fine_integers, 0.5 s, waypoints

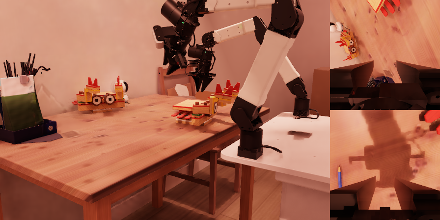R 456 -229 104, 14 8 -99, 29 95 12, 30. L 313 259 251, 58 -24 -78, -63 48 -61, 45. Camera -296 1139 334, 56 -80 -21, -82 -58 0
45581,-22918,10384,4588,29769,1498,2991,31283,25860,25109,-12222,23132,-7075,4505

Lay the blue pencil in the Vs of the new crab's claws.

48231,-29375,9114,5637,29339,515,3000,31094,30838,26942,-11971,20896,-6974,4514
